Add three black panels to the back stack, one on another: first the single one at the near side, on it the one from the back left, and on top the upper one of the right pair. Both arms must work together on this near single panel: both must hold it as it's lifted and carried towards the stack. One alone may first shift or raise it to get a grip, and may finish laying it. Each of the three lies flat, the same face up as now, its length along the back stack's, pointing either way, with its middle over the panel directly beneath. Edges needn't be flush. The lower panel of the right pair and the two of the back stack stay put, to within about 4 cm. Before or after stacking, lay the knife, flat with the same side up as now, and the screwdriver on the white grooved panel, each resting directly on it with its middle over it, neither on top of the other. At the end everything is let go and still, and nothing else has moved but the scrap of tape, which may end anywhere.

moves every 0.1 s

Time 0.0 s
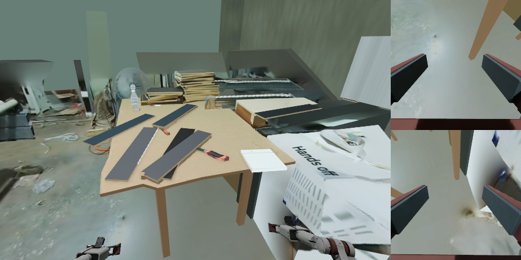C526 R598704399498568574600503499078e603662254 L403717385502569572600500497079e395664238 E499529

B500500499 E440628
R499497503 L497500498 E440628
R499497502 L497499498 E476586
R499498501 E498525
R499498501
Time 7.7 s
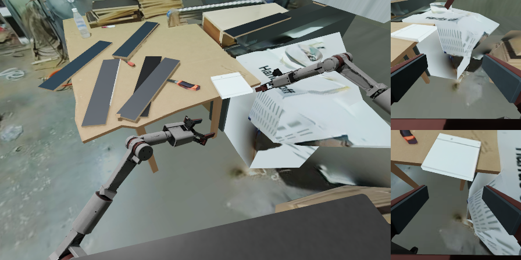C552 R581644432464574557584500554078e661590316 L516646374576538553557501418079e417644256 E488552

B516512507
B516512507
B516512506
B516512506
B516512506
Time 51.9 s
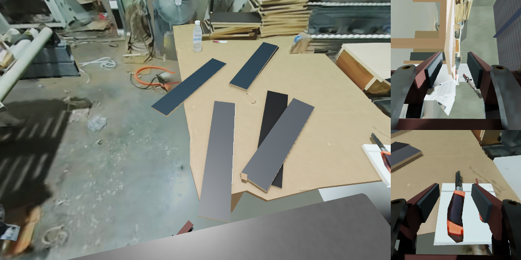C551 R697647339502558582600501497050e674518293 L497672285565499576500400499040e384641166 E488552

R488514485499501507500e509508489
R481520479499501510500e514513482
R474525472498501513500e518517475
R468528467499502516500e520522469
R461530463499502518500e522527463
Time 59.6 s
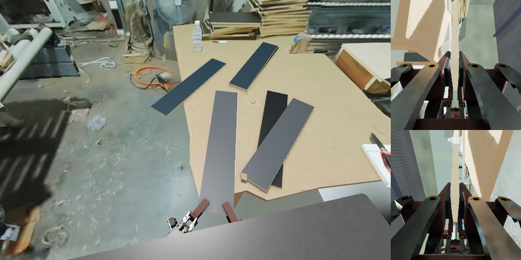C551 R524658296461499592501600501010e597604166 L509659299565499576500400499010e404646168 E488552

hold
hold
hold
B503500494
B506500488
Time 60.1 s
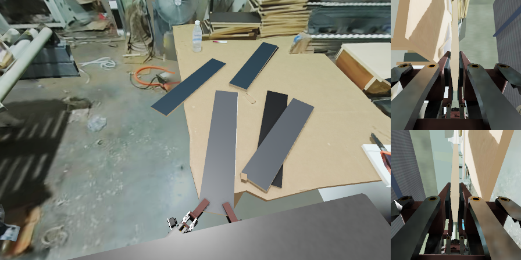C551 R524658296461499592501600501010e597604166 L510659299566499576500400499010e404646168 E488552

B509500483
B511500480
B512500479
B512500479
B512499479
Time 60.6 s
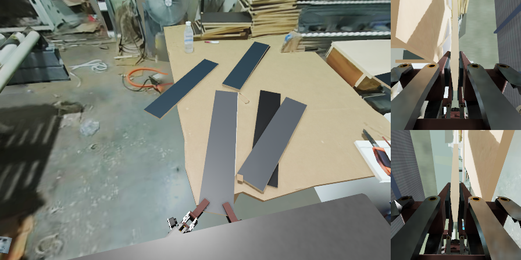C551 R526655296462499593501600501010e598600166 L512655299566499575500400499010e405642169 E488552

B513499479
B513499479
B513500479
B512500479
B512500479
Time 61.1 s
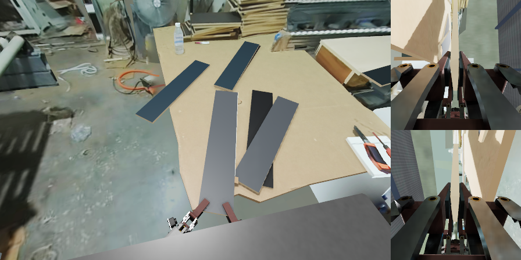C551 R525650298462499593501600501010e596596167 L510651301566499575500400499010e403638171 E488552

B512500479
B512500479
B512500478
B512500478
B512500478
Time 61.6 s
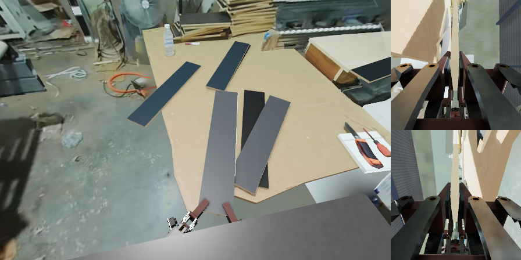C551 R523658302462499593501600501010e595604171 L509659305566499575500400499010e402646175 E488552

B512500478
B512500479
B512500479
B513500479
B513500479
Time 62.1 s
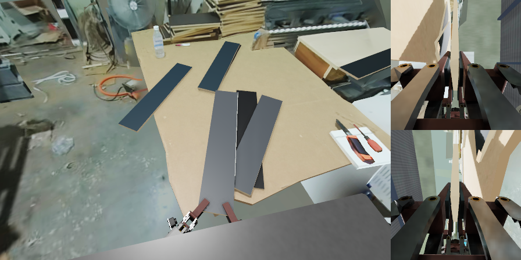C551 R528656298462499593501600501010e599601167 L514656301566499575500400499010e406643172 E488552

B513500479
B512500479
B512500479
B512500479
B512500478
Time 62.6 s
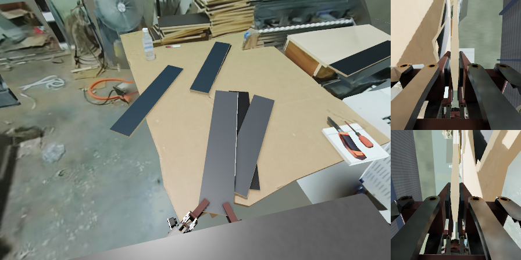C551 R524653297462499592501600501010e596598166 L510654300566499575500400499010e403640169 E488552

B512500478
B512500478
B512500479
B512500479
B512500479
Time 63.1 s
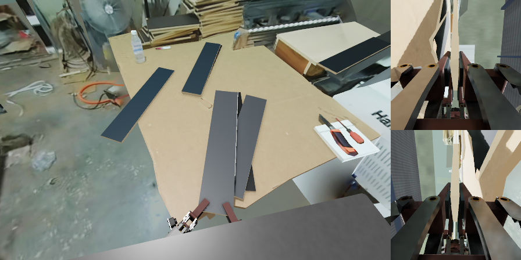C551 R524656293462499592501600501010e596601163 L509656296566499575500400499010e403643166 E488552

B512500479
B512499479
B512499479
B512499479
B512499478
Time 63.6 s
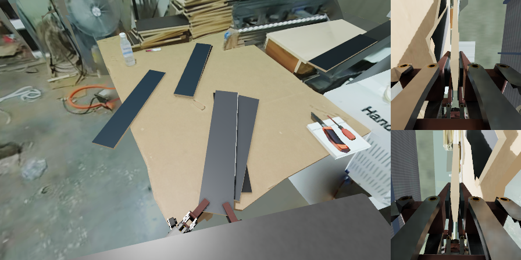C551 R522655296463499593501600501010e593601165 L508656300567499574500400499010e400643171 E488552

B512499478
B512498479
B512498479
B512498479
B512498479
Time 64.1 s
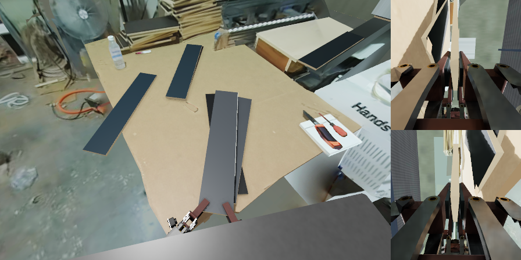C552 R524658296462499592501600501010e597603166 L510659299566499575500400499010e404645169 E488552

B512498478
B512498479
B512497479
B512497479
B512497479
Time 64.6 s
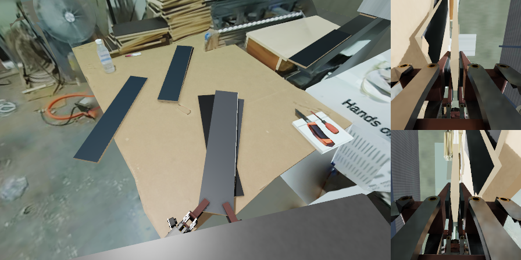C552 R524657298463499593501600501010e595602167 L509657301566499575500400499010e402644171 E488552

B512498478
B512498478
B512498478
B512498479
B512498479
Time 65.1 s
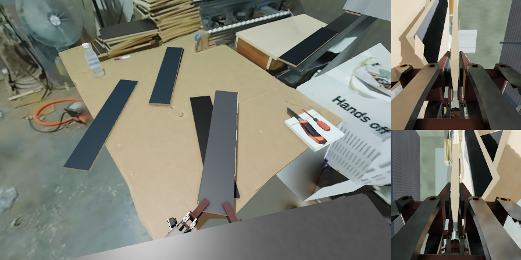C551 R527656297461499592501600501010e600602167 L512657300565499576500400499010e407644167 E488552

B509498485
B506498490
B503498495
hold
hold
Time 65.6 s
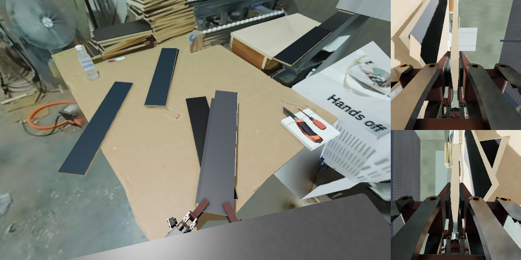C551 R521656298462499593501600501010e593601167 L507656301566499575500400499010e400643171 E488552

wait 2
R500499500
R500498500 L500499500
R497498505 L497499505
R494499510 L494500510
R492499512 L492499513
R492499512 L492499513
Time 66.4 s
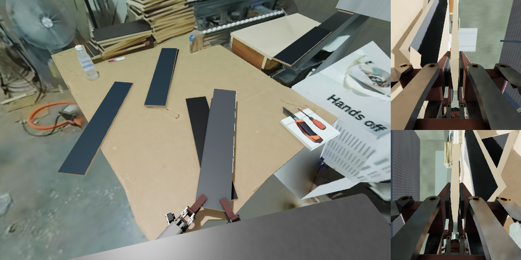C551 R519656302462499593501600501010e592604168 L505656305566499575500400499010e399645174 E488552

R493499512500499500491 L492499513500499500491e501502506
R493499513 L492499512e501502505
R493499512 L493499511
R493499512 L493500512
R493499512 L492499513
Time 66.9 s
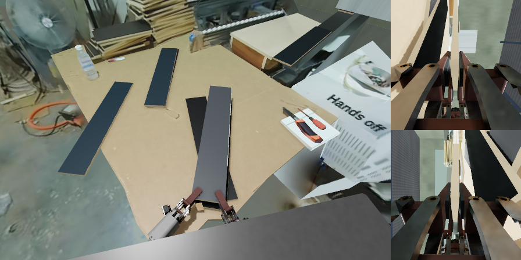C551 R516656308461499592501600501010e590609172 L501656311566499575500400499010e398646178 E488552

R493499512 L492499512500499500491
R492499512 L492499512
R492499512500499500491e501512509 L492499513
R493498513e502513510 L492499513
R493498512 L493499512
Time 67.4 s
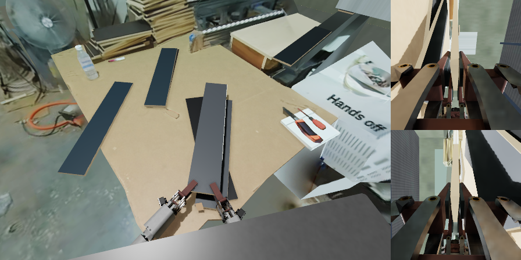C551 R512655315461500592501600501010e589615176 L497656317565499576500400499010e396648183 E488552

R493499511 L493499512
R493499512 L492499512500499500491
R492499512 L492499512
R492499512 L492499512
R493499513500499500491e500512511 L492499513
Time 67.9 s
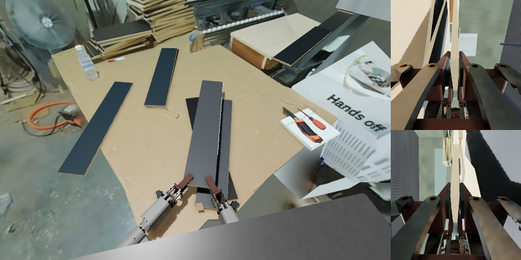C551 R508656321460500592501600500010e586620180 L494656324565500576500400499010e394650187 E488552

R493499513e501512511 L492499513
R493499511 L493499512
R493499511 L493499512500499500491
R493499512 L492499512
R492499513 L492499512
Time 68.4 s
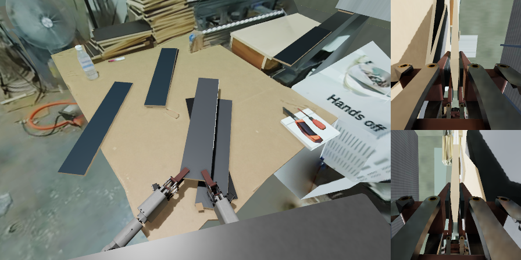C551 R505656327460500592500600500010e585625185 L490656330564500577500400500010e392651192 E488552

R492499513 L492499513
R493499512500499500491e499511512 L492499513
R493499512e501511512 L492499513
R493498511 L492499512500499500491
R492499511 L492499512e499501507
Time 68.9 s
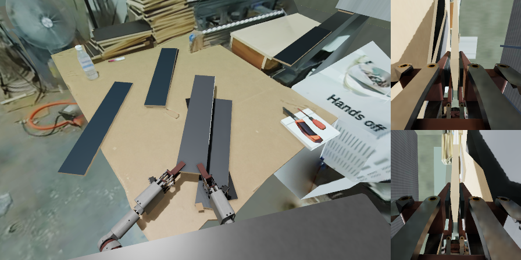C551 R501656333459500591500600500010e583631190 L486656336564500577500400500010e389652198 E488552

R492499512 L492499512
R492499513 L492499512
R493499513501499500491 L492499512
R493499513 L492499513500499500491
R492498512 L492499513e499501508
